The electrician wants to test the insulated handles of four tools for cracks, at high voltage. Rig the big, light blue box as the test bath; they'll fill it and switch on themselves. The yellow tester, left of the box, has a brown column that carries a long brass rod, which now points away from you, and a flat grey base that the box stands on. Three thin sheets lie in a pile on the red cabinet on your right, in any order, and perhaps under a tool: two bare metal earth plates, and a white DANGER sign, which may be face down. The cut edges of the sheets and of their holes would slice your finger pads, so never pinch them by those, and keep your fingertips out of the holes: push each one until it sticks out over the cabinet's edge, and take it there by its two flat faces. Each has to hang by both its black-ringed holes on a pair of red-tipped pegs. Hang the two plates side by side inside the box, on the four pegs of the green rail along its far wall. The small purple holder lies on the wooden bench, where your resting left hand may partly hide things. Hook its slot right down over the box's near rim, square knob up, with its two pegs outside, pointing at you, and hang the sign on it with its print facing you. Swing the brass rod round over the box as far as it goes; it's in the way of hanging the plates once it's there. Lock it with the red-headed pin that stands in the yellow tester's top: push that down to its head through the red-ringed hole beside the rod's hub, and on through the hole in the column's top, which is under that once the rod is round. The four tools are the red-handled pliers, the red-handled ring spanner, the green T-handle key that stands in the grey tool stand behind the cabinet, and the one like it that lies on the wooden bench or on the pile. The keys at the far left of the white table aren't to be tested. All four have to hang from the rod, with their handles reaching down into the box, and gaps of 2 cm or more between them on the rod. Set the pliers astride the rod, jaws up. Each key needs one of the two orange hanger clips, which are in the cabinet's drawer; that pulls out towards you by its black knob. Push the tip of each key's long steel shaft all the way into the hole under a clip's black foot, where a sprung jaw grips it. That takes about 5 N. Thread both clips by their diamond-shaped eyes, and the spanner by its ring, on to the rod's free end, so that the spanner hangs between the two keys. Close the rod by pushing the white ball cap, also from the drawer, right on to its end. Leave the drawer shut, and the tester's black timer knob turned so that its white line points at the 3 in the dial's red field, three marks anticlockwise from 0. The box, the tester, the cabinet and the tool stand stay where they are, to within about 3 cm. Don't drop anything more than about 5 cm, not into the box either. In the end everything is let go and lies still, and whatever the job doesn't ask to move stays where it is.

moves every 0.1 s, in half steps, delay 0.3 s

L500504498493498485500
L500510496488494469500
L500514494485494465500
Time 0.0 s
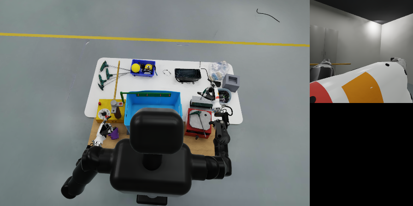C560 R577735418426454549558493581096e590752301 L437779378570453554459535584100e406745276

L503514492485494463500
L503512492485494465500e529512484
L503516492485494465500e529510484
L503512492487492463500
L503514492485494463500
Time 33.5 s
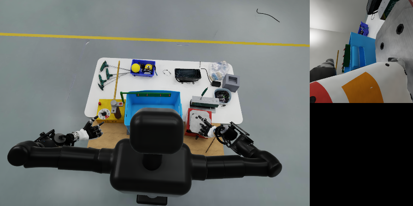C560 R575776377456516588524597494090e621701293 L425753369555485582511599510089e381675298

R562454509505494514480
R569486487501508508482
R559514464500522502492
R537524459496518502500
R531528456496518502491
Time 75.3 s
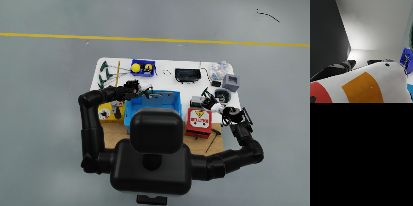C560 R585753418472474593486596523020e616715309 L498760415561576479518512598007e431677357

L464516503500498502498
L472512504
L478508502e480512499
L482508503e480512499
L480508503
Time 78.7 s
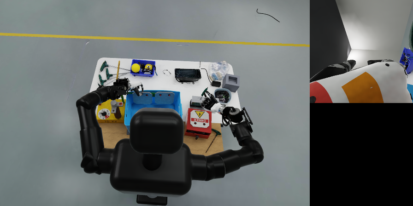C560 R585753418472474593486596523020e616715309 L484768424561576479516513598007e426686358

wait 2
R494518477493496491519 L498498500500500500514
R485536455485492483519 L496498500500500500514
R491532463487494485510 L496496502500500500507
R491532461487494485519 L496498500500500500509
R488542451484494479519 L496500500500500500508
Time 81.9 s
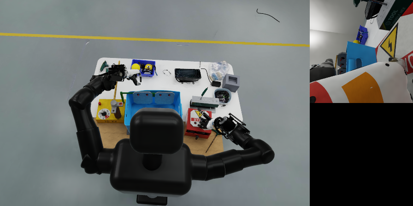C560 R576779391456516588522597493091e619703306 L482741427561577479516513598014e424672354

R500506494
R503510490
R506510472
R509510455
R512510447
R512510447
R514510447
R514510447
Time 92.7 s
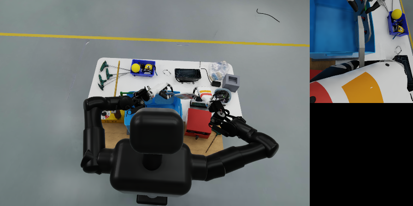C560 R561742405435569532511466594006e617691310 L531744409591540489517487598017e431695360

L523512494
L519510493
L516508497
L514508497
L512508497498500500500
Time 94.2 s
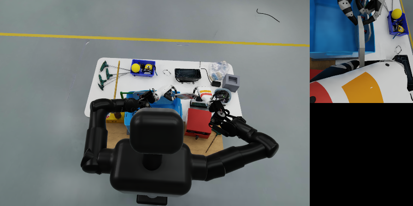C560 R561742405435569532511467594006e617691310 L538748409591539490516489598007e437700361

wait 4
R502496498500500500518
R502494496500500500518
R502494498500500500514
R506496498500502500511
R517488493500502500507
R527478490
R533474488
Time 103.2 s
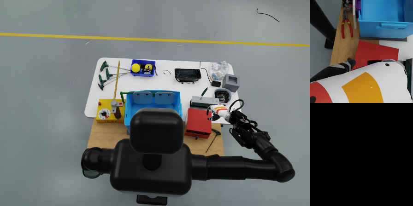C560 R582753374439579497495500600020e619681286 L509795354586450510513541590016e420757299

L419500482510506525506
L449502488505506516500
L449502488505506516508e465474479
L437498485509506521508e458464473
L425502478506506525505
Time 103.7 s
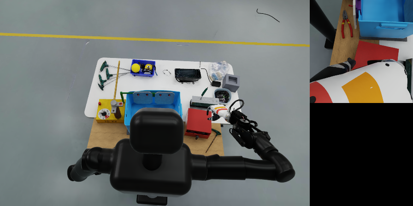C560 R582753374439579497495500600020e619681286 L492796350593464502512536592021e406749294

L425502484508508527508
L423500490510510527508
L432500493508508523506
L432500499508508527508
L427498505510508531508e466450494
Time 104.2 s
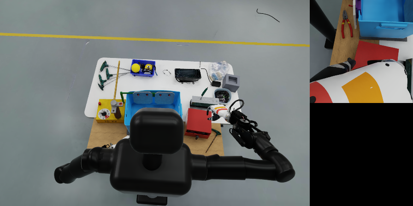C560 R582753374439579497495500600020e619681286 L476795348598482494511531594029e395740291

L443498506508506523506e478464492
L452502504506508523507
L441500518512510531507
L455498519509506521505
L460500523509506521508
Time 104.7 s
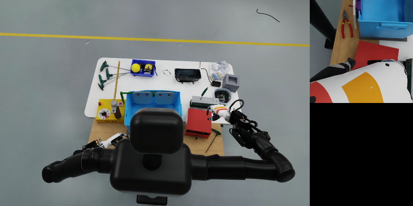C560 R582753374439579497495500600020e619681286 L461794349599505487512525596035e387729291

L453500537512508529507
L444496552515510535509
L446496552515510535508
L467496534511506521505
L470496532511506521507
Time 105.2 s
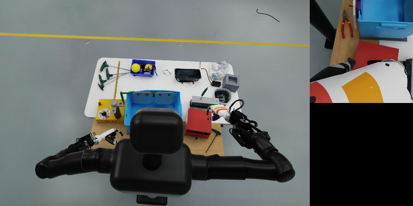C560 R582753374439579497495500600020e619681286 L449794356594529482513519597042e382721295

L459500541512510529507
L452494553516512533509
L450494554515510535508
L452494553515510535509
L454494551516510533507
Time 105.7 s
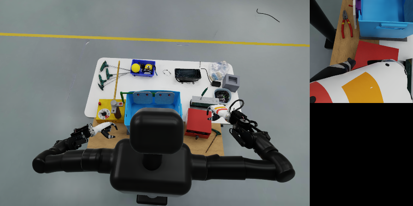C560 R582753374439579497495500600020e619681286 L439795366582553479517512598049e381716300

L456494549516510531508
L456496547516510533507
L458496547516512533508
L461494545516512533507
L461494545516510533508
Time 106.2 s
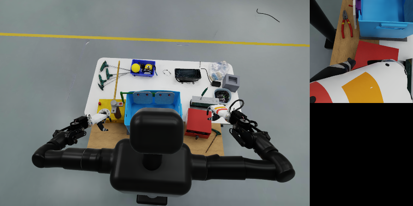C560 R582753374439579497495500600020e619681286 L427794379559578481524505597057e380713306

L463496543516510531507
L465496544514512531508
L465496544514512531507
L467494546516512531508
L469496542514510529507
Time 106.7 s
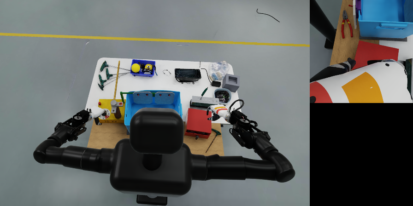C560 R582753374439579497495500600020e619681286 L416794390530595488534501594065e381713310

L482498527509506517505
L487506519507504513505
L483514517507504515505
L489512515505504510500
L497514508
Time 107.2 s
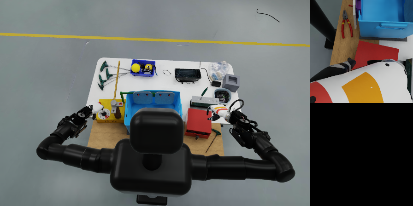C560 R582753374439579497495500600020e619681286 L408793399506600497542500591071e382714314

L500518502
L500518498
L500516498
L500516498
L500516496e501494510
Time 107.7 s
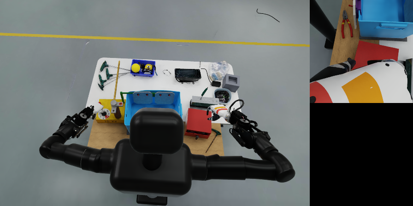C560 R582753374439579497495500600020e619681286 L406797401500600500544500590072e383716316

L500516496e501492512
L495500508
L494498506
hold
hold
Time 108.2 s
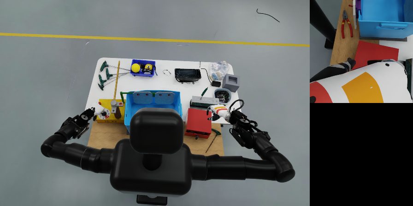C560 R582753374439579497495500600020e619681286 L406801401500600500544500590072e384717317

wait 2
L498502494
L499504488
L495504484
L493504483
L491502485
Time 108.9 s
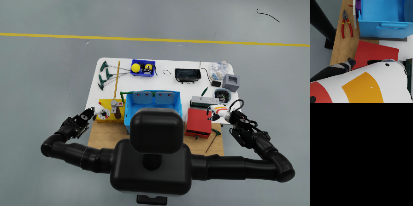C560 R582753374439579497495500600020e619681286 L406801401500600500544500590072e384717317

L493502483
L495502482
L497502482
L501504482e496486500
L505504482e496486500
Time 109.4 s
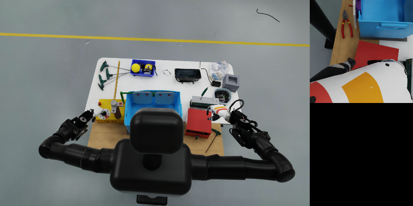C560 R582753374439579497495500600020e619681286 L405801398500600501544499590073e383715316

L509498487
L511498487
L513502487
L517502487
L521504488
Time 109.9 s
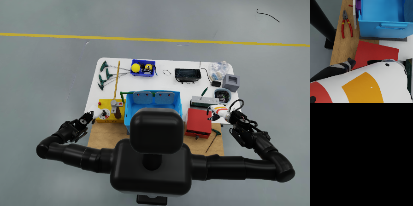C560 R582753374439579497495500600020e619681286 L405801394499600501543500590073e382713315

L523504488
L527504490
L529504492
L527506494
L525506494
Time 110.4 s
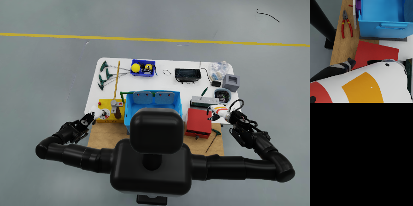C560 R582753374439579497495500600020e619681286 L406800393498600501542500591073e382713314

L523502490
L519498487
L517470487
L500440494
L494420502
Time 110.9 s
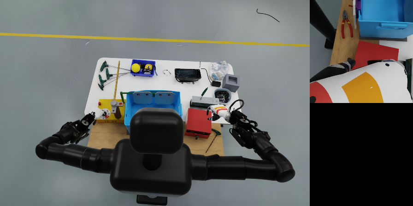C560 R582753374439579497495500600020e619681286 L408800392499600501543500590073e381712314

L494416502
L494450502
L494482502
hold
hold
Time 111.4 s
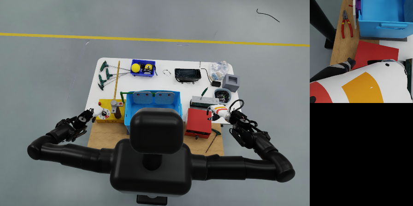C560 R582753374439579497495500600020e619681286 L410786391501600500544500590073e379703311

hold
L485524509
L473548518
L477548514
L489542509
L492540505
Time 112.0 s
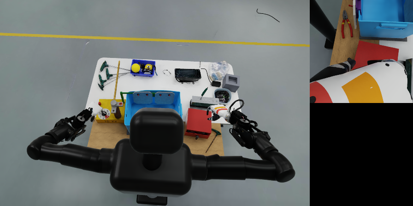C560 R582753374439579497495500600020e619681286 L407787393499600501544500590073e379703312

L494536504
L500530500
L502526498
L502524498
L500518498
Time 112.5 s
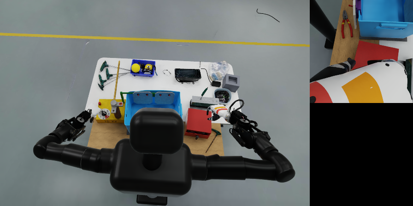C560 R582753374439579497495500600020e619681286 L403796395500600500544500590073e381710314

L502514498
L502510500
L502506504
L504502506
L506502506
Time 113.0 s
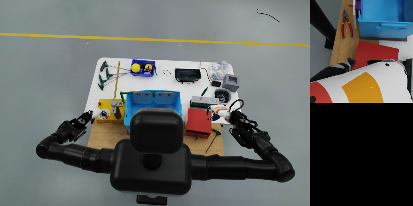C560 R582753374439579497495500600020e619681286 L404801395500600500544500590073e382713315

L506502506
L508502507
L506502502
L506502500
L504502498
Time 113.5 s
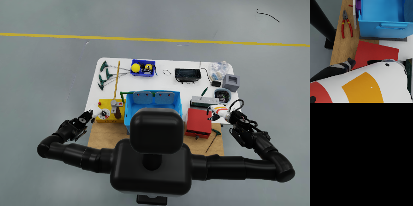C560 R582753374439579497495500600020e619681286 L404801397500600500543500590073e382714316

L504502498
L504502498
L504502498
L504502500
L504502500
L504502498
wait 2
L501500490
L497500480
L500502474
L502502476
L501500482
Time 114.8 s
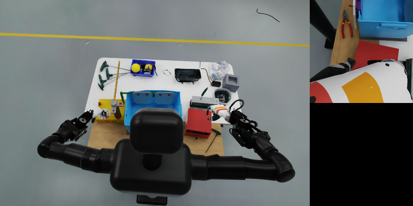C560 R582753374439579497495500600021e619681286 L405801396500600501544499590074e382714315

L503500490
L502500496
L504500500
L506498504
L508498503
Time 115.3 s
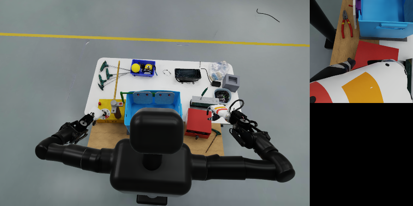C560 R582753374439579497495500600021e619681286 L407801392500600500544500590074e381712314

L506498502
L502498504
L496498504
L492496503
L492496503
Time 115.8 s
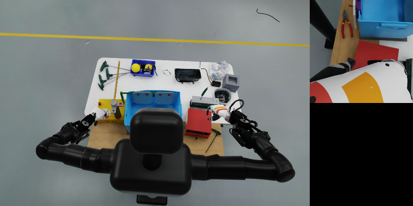C560 R582753374439579497495500600021e619681286 L410801391501600500544500590074e382713314

L492496503
L490496505
L492496503
L494498504
L496498504
L496498502
L496498502
L496498502
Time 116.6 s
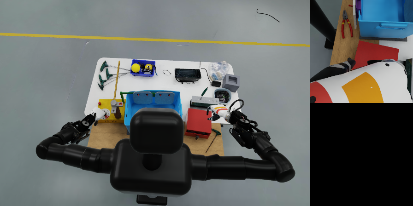C560 R582753374439579497495500600021e619681286 L409801392500600500544500590074e382712314

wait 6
L494484498
L492468495
L502440498
L512420507
L526416534500504498487
L538426551500504498487
L548424560500508498485
L554424560500512496490
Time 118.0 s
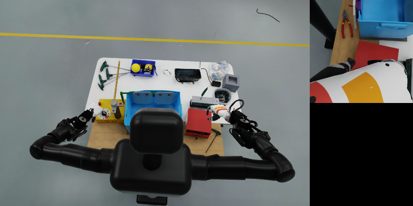C560 R582753374439579497495500600021e619681286 L409788394500600500543500590073e380705313

L550420562502512494487
L548418560502514494491
L552420556502518498485
L558424554502522498488
L561446543502522498482
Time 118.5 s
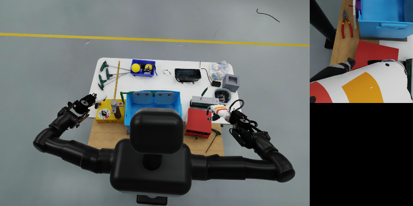C560 R582753374439579497495500600021e619681286 L417769408501600499549500587048e382704321

L552466530502518500486
L545482519498516500500
L537486515498514500500
L526494506500508500500
L518508499
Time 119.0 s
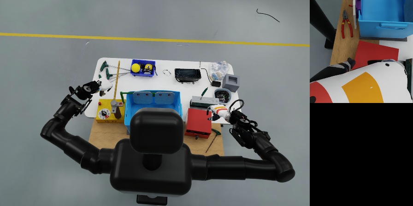C560 R582753374439579497495500600021e619681286 L427755419500600501561500579018e387703331

L514520495
L515524493
L515522493
L512520495e504494504
L513520493e502494504
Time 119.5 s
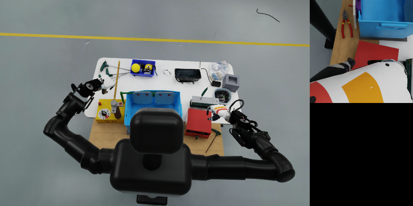C560 R582753374439579497495500600021e619681286 L431754421500600502564499577018e389703334

L510508499
L510508497
L510510495
L510508495
L508508495
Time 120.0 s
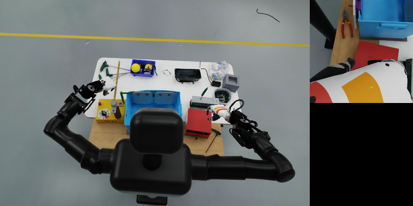C560 R582753374439579497495500600021e619681286 L432757421499600501564499577018e390703335

L506506494
L506506494
L506506494
L504504496
L502502498
hold
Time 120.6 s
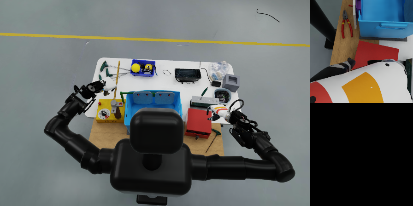C560 R582753374439579497495500600021e619681286 L432758420500600501564500577018e390703335

hold
L510500501
L518500501500502500500
L524500500
L524500500500504500500
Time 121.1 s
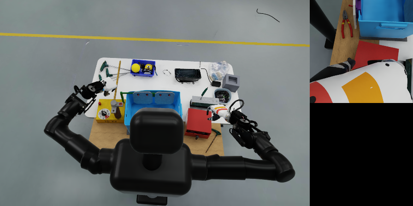C560 R582753374439579497495500600021e619681286 L433759420500600501565500576018e390703335

L530498502500508500500
L534498502500510500500
L536496501500510500500
L536496499500512500500
L536496497502512500500
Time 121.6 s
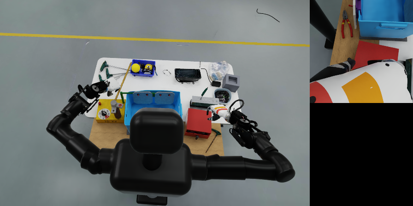C560 R582753374439579497495500600021e619681286 L439759420500600500568500574018e392704337

L536496495502512498500
L537496489500512500500e505488508
L535498487500512500500e505486508
L533492486502512498500
L529492484502512498500
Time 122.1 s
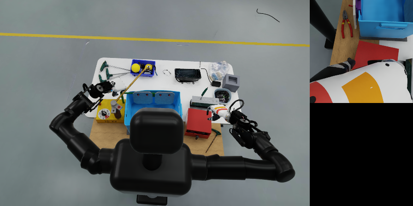C560 R582753374439579497495500600021e619681286 L448759418500600500575501566018e394704340

L528496478500512500500
L526496478502512500500
L520496477502510500500
L514498479500508500500
L509500483500506500500
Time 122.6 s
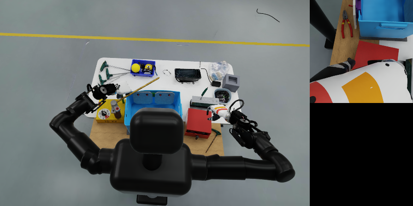C560 R582753374439579497495500600021e619681286 L456759414500600500582500558018e394703341

L507500482500506500500
L505500490e496486498
L503500490500504500500e496486498
L503494490
L503494490502504500500
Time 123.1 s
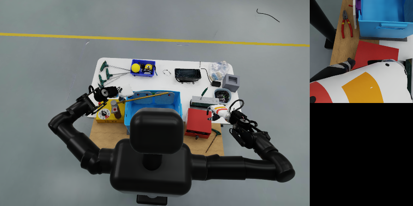C560 R582753374439579497495500600021e619681286 L460759409500600500585500552018e394702340

L501496492
L501496492500504500500
L501498490
L501498492502502500500
L500498494
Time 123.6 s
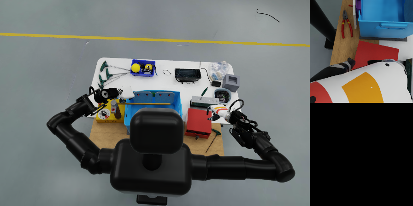C560 R582753374439579497495500600021e619681286 L461759406500600500587500549018e393701339

hold
hold
hold
hold
L500502496498502500500
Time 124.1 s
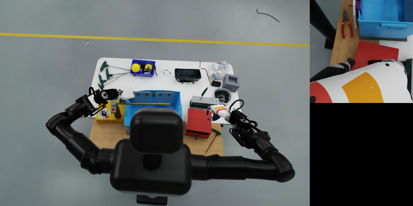C560 R582753374439579497495500600021e619681286 L461758405500600501588499548018e392700338

L500502494
L501502490
L501502488498504502500
L501504488
L503504488
L503504488
L501506488
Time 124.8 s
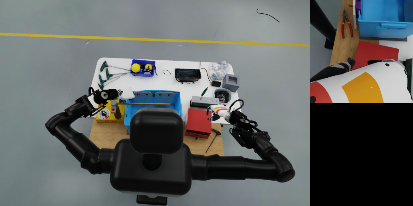C560 R582753374439579497495500600021e619681286 L461758404500600502588499547018e392700338

L501506490
L503506490
L503506490
L501506490
L501506490
L503506490
L503506490
L501506490
L501506490
L503506490
L503506490
L500508500494502500500
L499510510492500499500
L499484512
L500500500500500500500
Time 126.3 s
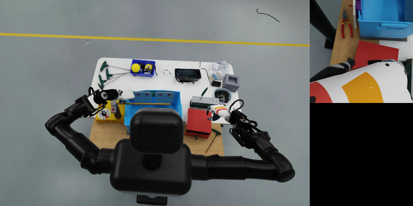C560 R582753374439579497495500600021e619681286 L461758404500600501589500546018e392700338

L500500500500500500500
L496502496
L496498502
hold
hold
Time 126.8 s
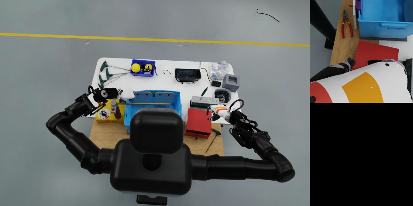C560 R582753374439579497495500600021e619681286 L461758404500600498589501545018e393700339

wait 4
L500496504
L500494506
L502492506
L504490506
L503480510
L503470514
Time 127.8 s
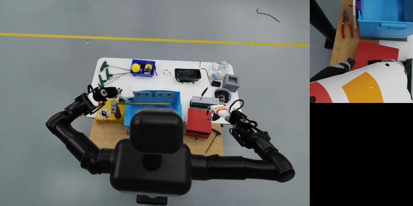C560 R582753374439579497495500600021e619681286 L460757404500600497589502546018e393699339

L492468523502494500500
L482472531500486500500
L467496538498476498500
L457516541500472498500
L462524529498476500500
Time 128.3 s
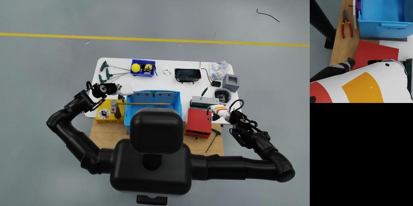C560 R582753374439579497495500600021e619681286 L459752408499600497587503549018e394698340

L462528527498476500506
L456532531500472500506
L460530523498476500500
L460532519498478500500
L452538523500474500500
